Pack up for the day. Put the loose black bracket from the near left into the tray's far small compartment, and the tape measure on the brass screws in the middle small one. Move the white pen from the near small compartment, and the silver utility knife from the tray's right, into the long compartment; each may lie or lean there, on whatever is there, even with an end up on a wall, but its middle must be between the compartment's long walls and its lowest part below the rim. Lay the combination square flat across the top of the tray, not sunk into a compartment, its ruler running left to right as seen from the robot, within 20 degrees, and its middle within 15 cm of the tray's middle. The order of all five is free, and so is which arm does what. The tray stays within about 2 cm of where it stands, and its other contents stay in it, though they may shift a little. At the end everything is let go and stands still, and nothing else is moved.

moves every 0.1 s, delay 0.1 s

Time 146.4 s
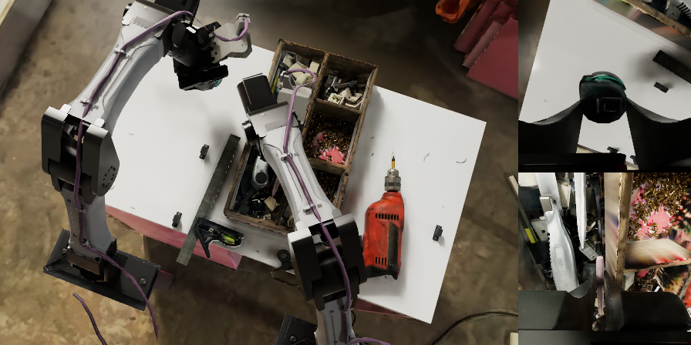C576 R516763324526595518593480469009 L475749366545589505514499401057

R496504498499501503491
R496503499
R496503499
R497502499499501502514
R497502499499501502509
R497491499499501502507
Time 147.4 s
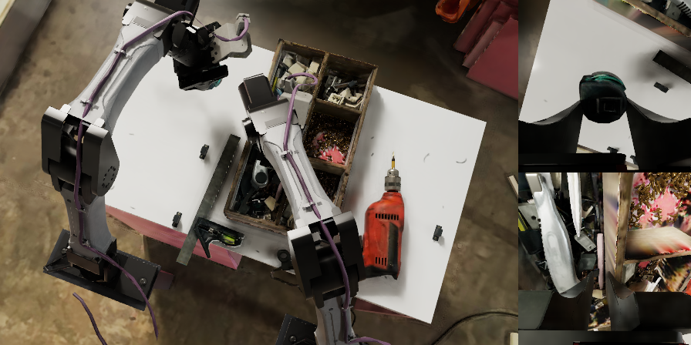C576 R515761321524597511593481468018 L475749366545589505514499401057

R513458502508499501500 L507500497500501499490
R524461494509499501500 L514500494500503499490
R533461486508499501500 L519500492500504499490
R539464484508498501500 L526500489500505498490
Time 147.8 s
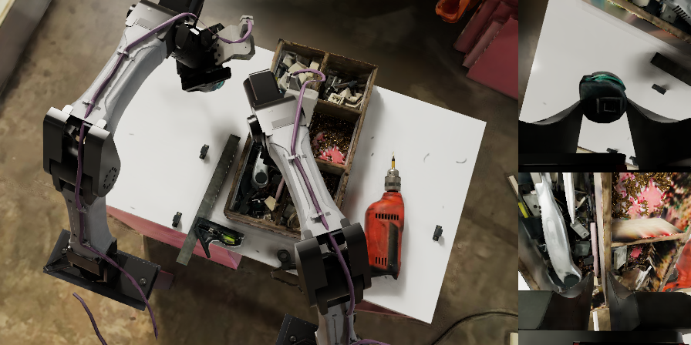C576 R518753319522597512593483467018 L478749365545589504512498401057

R540470481507497501500 L531500488500505497490
R539474479505497500500 L535499487501505497490
R539475479505496500500 L538499486500506497490
R539475479506496500500 L540499485500506497490
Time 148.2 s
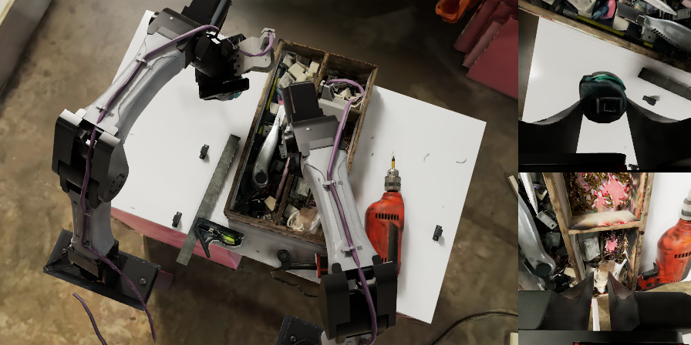C576 R530747312519597516593488464018 L488749360546589501505498400057

R539476478506496500500 L540499486500506496490
R538475478506495500500 L540498486500506496490
R538476478506495500500 L541497486500506496490
R538477478506495500500 L541497486500506496490
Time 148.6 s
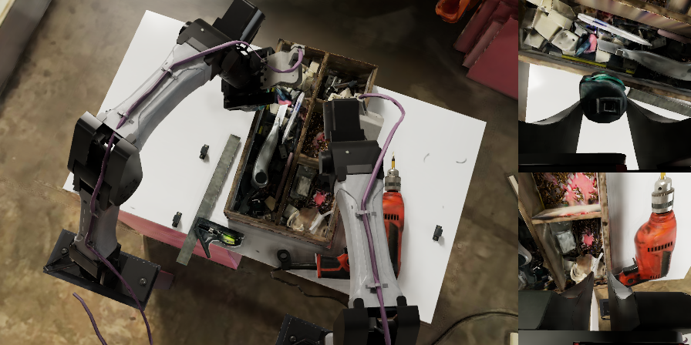C576 R540743306516597519593492463018 L499749355547588497497498400057

R538478478505495500500 L541498484499507496490
R537478477505495499500 L541498484499507496490
R536479476505494499500 L540498484499507496490
R534480475504494499500 L540498482498507496490
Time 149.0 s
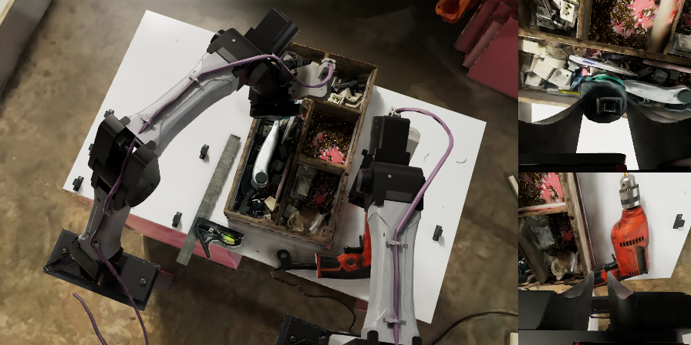C576 R552738299514596523592496461018 L513749350549587494489499401057

R533481476504494500500 L540498482498507496490
R531482476503494500500 L540498482498507496490
R525484479503493499500 L540498482498507496490
R520485482503493498500 L540498482498507496490
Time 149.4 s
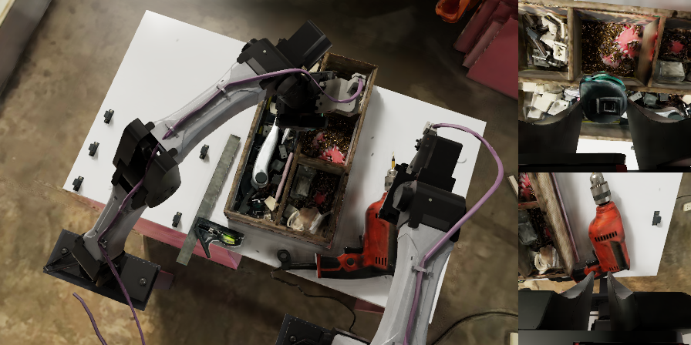C576 R565734292511596527592500460018 L528749343550586489480499402057

R516485485503493498500 L538499483498506496490
R511487488502494498500 L531510486499505499490
R506489493502495497500 L524520489500504501490
R503489496502496497500 L513518494500503501490
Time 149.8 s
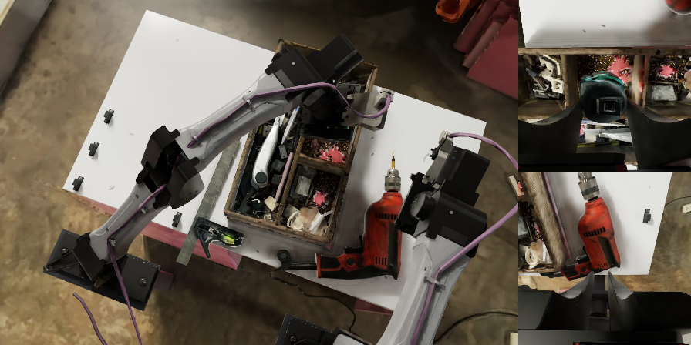C576 R569733289509596528593502463018 L540751338551585485473499404057

R503489496502497497500 L505521499500501502490
R503489496502497497500 L501518504502500502490
R503489496502498497500 L498521505502499503490
R503489497503498497500 L494526502500500505490
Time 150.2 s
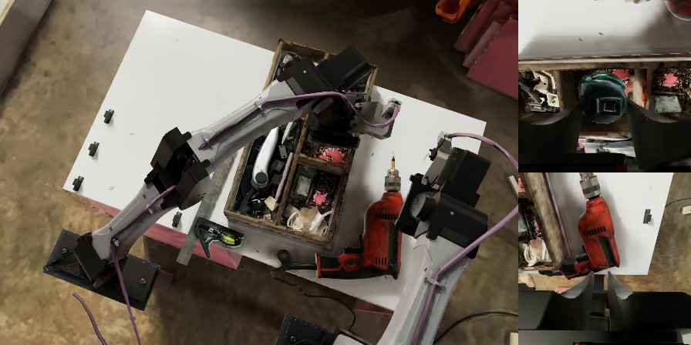C576 R569733288508596528594502465018 L543755337550585485471500404057

R503491499502499497500 L494525500500500505490
R502494500 L495522500500500504490
R502496501 L496521499500500504490
R502497502 L496519499500500504490
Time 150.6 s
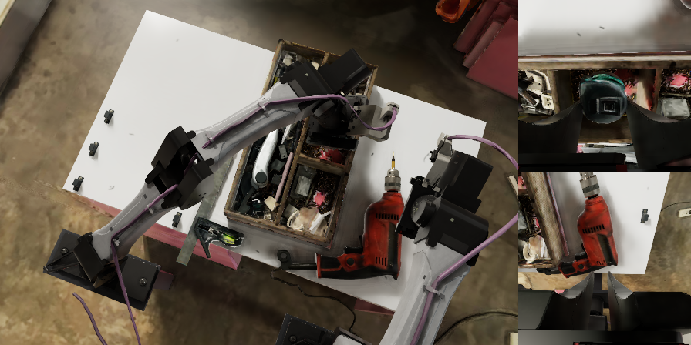C576 R569731287509595530594501466018 L542760337547587485471500404057

R502498501 L496519499500501504490
L495520499500501504490
L495519500500500504490
L495516500500500503490
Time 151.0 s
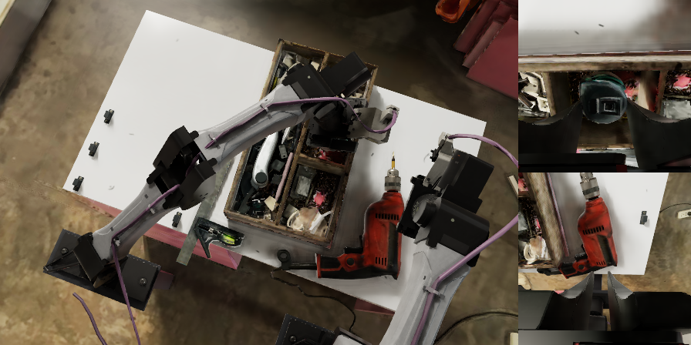C576 R570730288510595531594501466018 L542762337546588486471500404057

L496513499
L496512499
L496509499
L497508499
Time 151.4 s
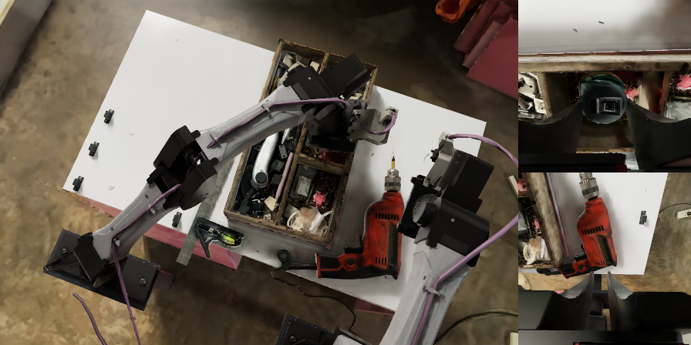C576 R570730288510595530594501466018 L541765337545588486472499404057

L497507499
L498503500
hold
hold
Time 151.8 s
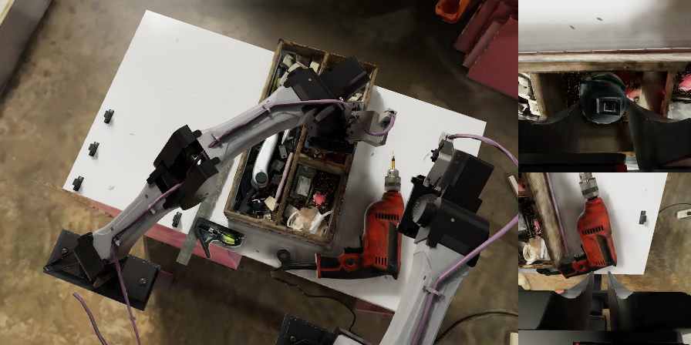C576 R570730288510595530594501466018 L541766337544589486472499404057

hold
L499500500500501500517
L499500500500501500517
L496489501500501500515
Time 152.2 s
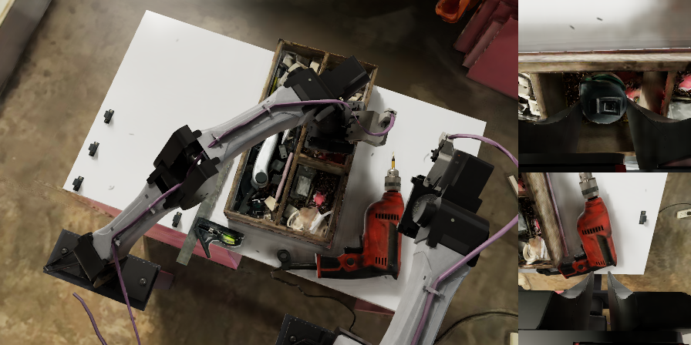C576 R570730288510595530594501466018 L541766337544589486472499404065

L493476502
L487462504500497500500
L483450507501494498500
L474451506501487497500
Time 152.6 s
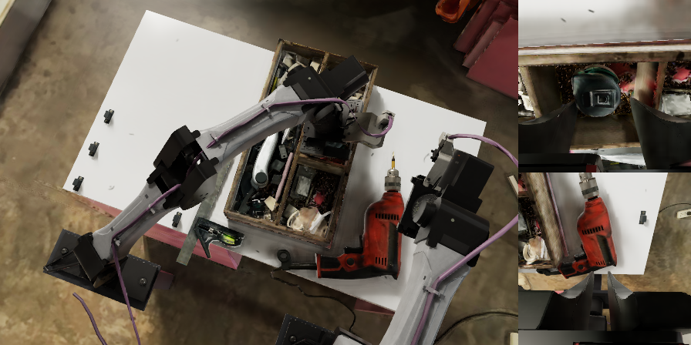C576 R570730288510595530594501466018 L538765336540590484470496405073

L465452506501479497500
L472463505501482498500
L469471504499479501500
L462481503497476503500
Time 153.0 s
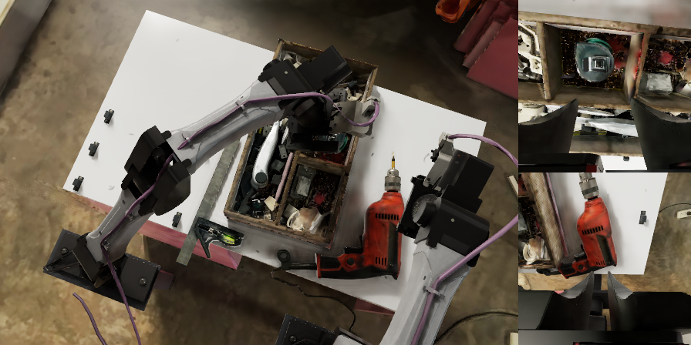C576 R570730288510595530594501466018 L529754336543590490483497402073

L468485505498480503500
L467479505500478501500
L465477501500476500500
L459478495499473502500
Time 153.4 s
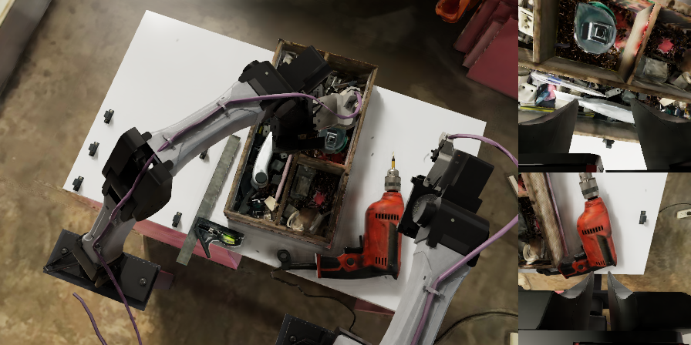C576 R570730288510595530594501466018 L519753335540591494501493400073

L459479495500471502500
L460485491500470502500
L460490487499469502500
L462494483499468503500
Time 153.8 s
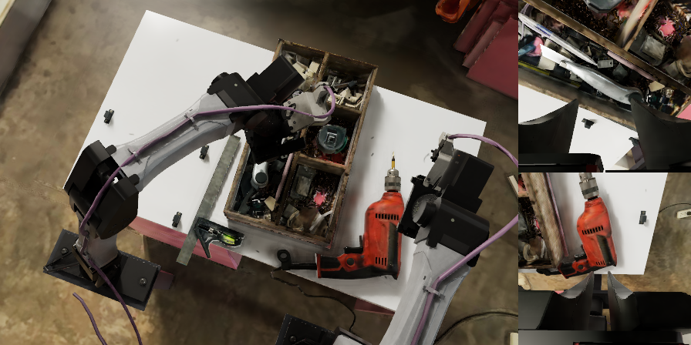C576 R570730288510595530594501466018 L506750330537593502526492404073

L464496481499468503500
L476495489500476501500
L477497487500476501500
L476499482500475501500
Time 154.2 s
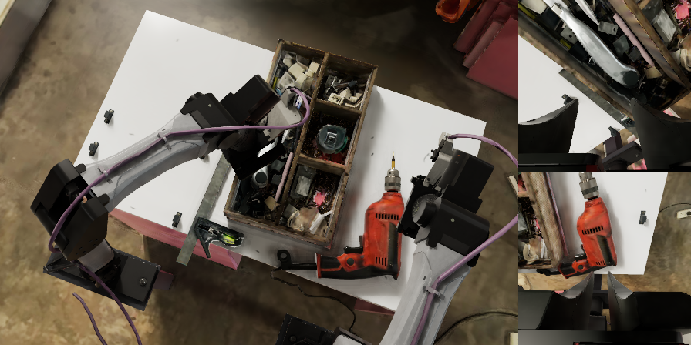C576 R570730288510595530594501466018 L495752323532594509549491413073

L480498484500480502500
L481497484501479501500
L477500482501476502500
L480499485501480501500
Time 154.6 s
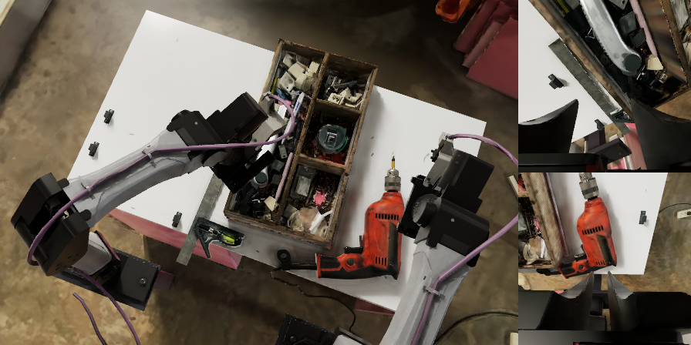C576 R570730288510595530594501466018 L488754316528595512564491424073

L481498485501478501500
L479500484501478501500
L481500486501480501500
L483499488501481501500
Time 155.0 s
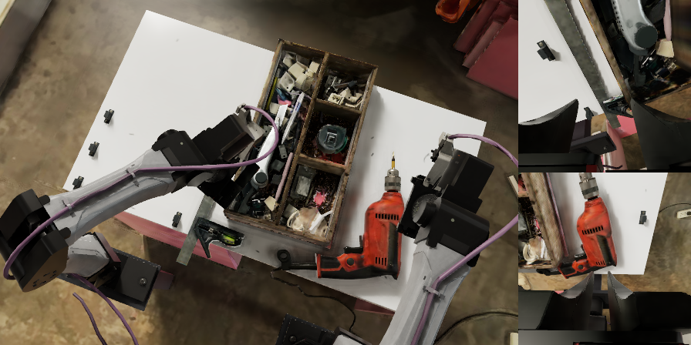C576 R570730288510595530594501466018 L481756309523596516577492437073

L485499490501482502500
L485500489501484502500
L487499492501486501500
L489498494501488501500
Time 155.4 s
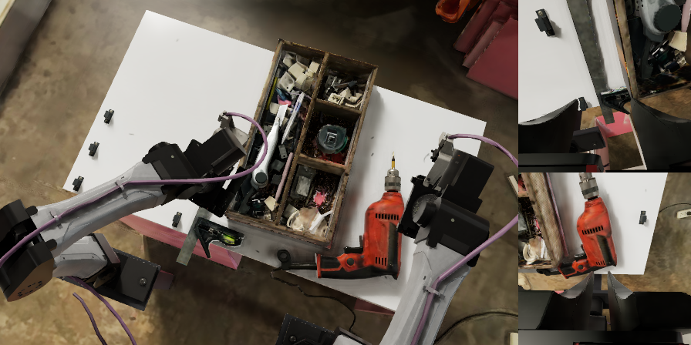C576 R570730288510595530594501466018 L477757304519597517585493448073

L490497496501490501500
L491498496502491501500
L491498496502491501500
L491498496502491501500
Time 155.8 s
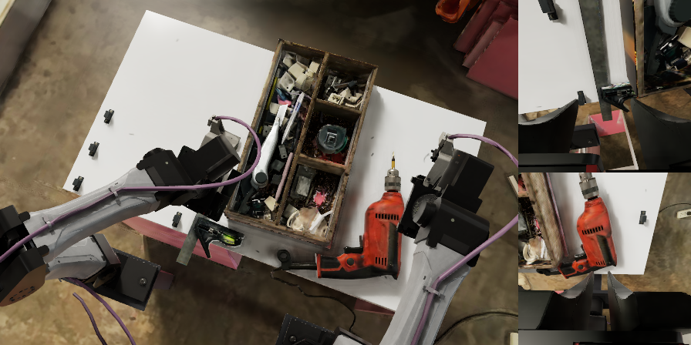C576 R570730288510595530594501466018 L474758302517597518589493455073

L491498497501491502500
L493497499502493501500
L495497501502495501500
L496496502502496501500
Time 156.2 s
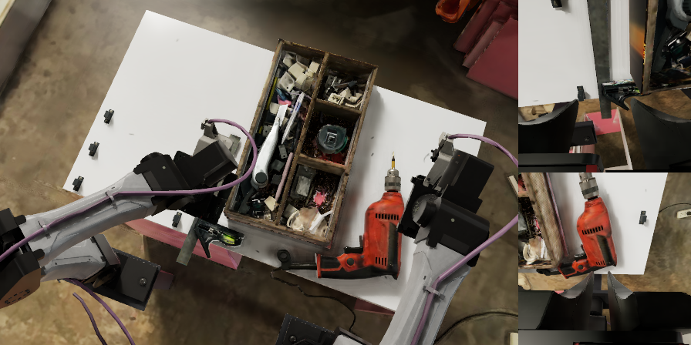C576 R570730288510595530594501466018 L473758300515597518591494459073

L497496502502497501500
L497496502502497501500
L497496502502497501500
L499496503502498500500
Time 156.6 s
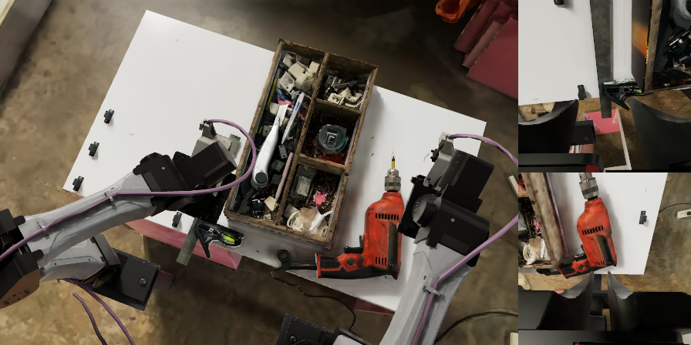C576 R570730288510595530594501466018 L472758300514597519592494461073

L500496503
L501497502
L501498501
L502498501
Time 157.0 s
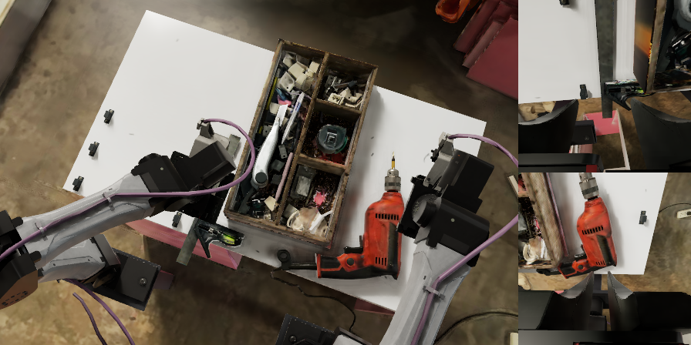C576 R570730288510595530594501466018 L471758300513597520592495462073

L502498501
L502498501
L502498501
L502498501
L502498501
L502498501
L501498501
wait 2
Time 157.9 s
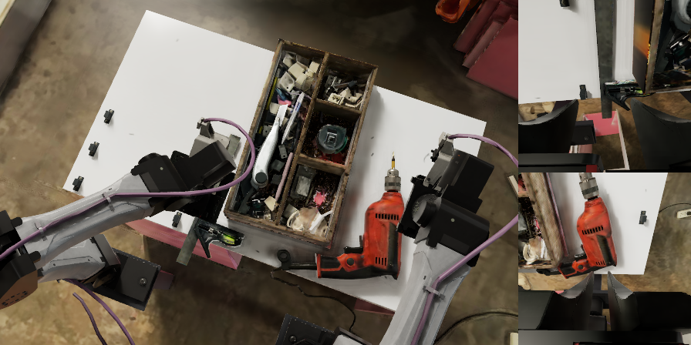C576 R570730288510595530594501466018 L472757301514597521592495462073

hold
L504510501500499500469
L507521502500499500469
L505531501500499500483
L496539496497499504500
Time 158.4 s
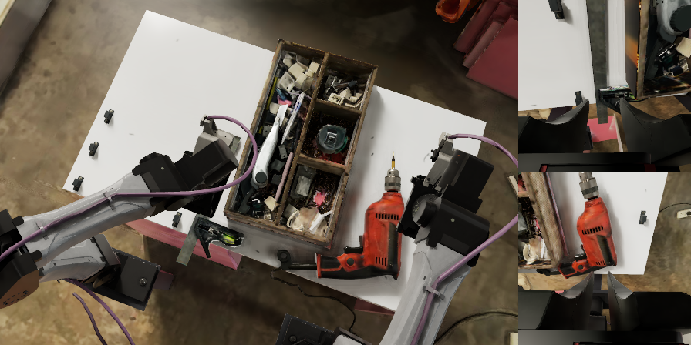C576 R570730288510595530594501466018 L475758303518595524592492462043

L490538493496499506500
L491532493497499506500
L491528493497499505500
L491526493497499505500
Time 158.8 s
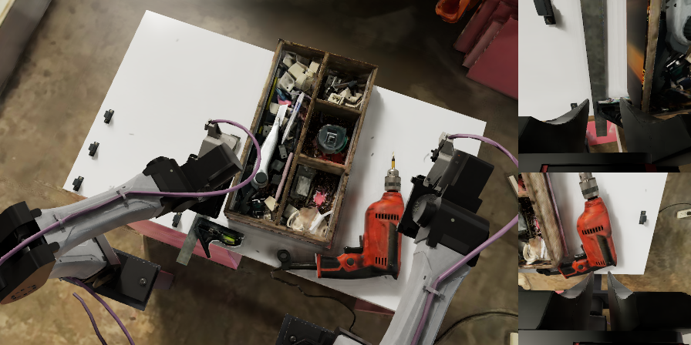C576 R570730288510595530594501466018 L476765303518596523592492462042

L490525493497499505500
L489524493497499505500
L489524493497499505500
L489524493497499505500
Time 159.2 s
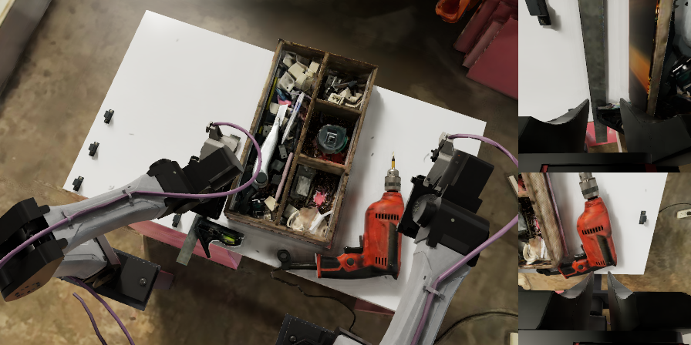C576 R570730288510595530594501466018 L476768303518596523592492462042

L489522493497499505500
L489519493497499505500
L490516493497499505500
L490515493498499505500
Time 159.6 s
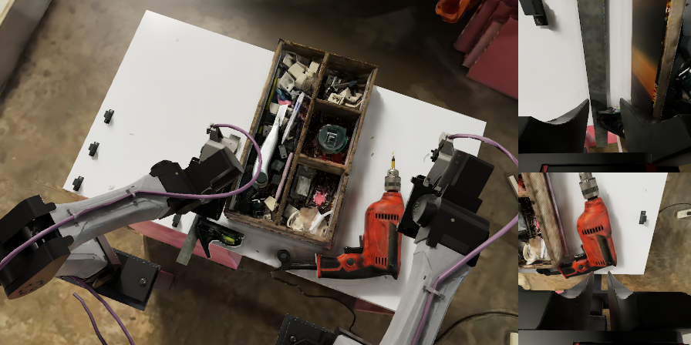C576 R570730288510595530594501466018 L476771303518596523592492462042

L490514493498499504500
L490514494498499504500
L491511495498499504500
L495507498
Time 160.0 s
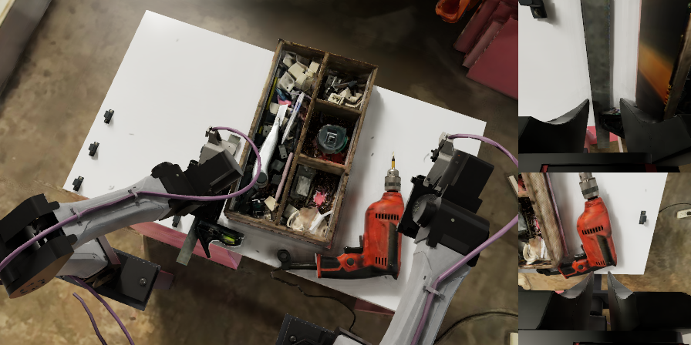C576 R570730288510595530594501466018 L475773302516596522592493462042

L498503499
hold
hold
hold
L499501500500500500460
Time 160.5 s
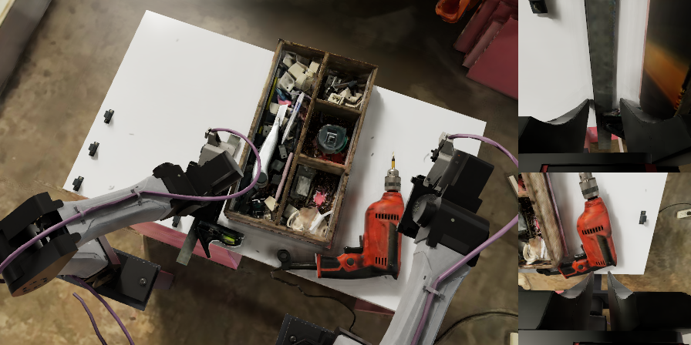C576 R570730288510595530594501466018 L474774302514597521593495463042

L499501499500500500460
L500499498499501500476
L500499499499501500476
L500499499499501500476
L500490499
L499480499
L500463500
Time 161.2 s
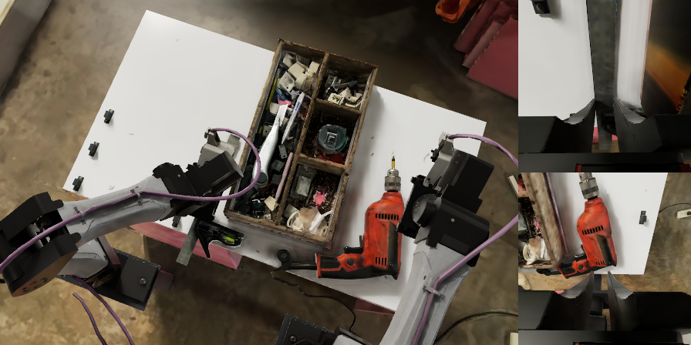C576 R570730288510595530594501466018 L473774301512597521593497463025

L506447505502501495490
L515436511504501491490
L517433513505501489490
L514442511504501491490
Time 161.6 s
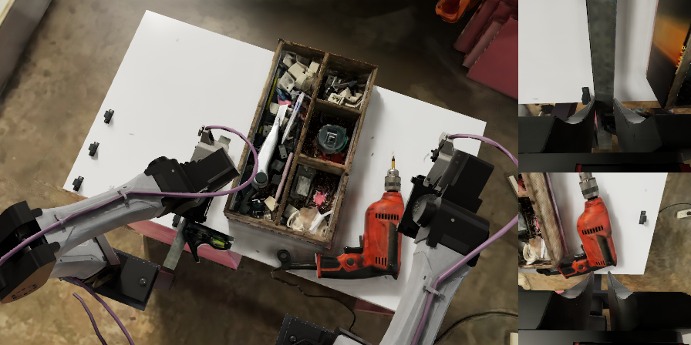C576 R570730288510595530594501466018 L469763299506598518593501463025

L511451509504501492490
L510465508503501492490
L509474508503501492490
L508479507503500493490
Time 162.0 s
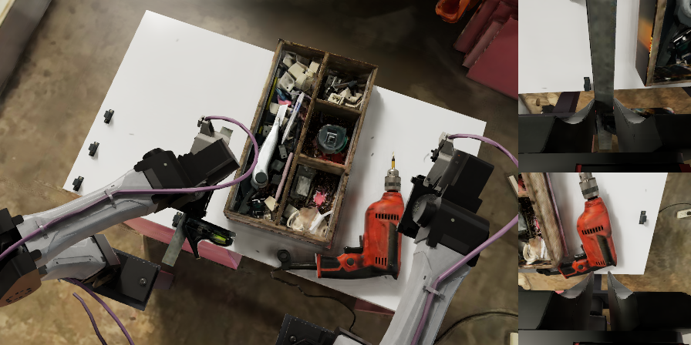C576 R570730288510595530594501466018 L470754300508598519593500463025

L508480506502500493490
L508480506502500493490
L508480506502501493490
L508484504502501494490
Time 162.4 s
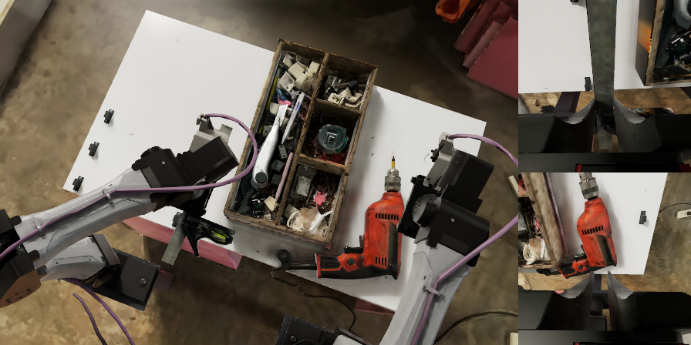C576 R570730288510595530594501466018 L471752301509598520593499463025

L505490501501501496490
L502497499
L501499498
hold
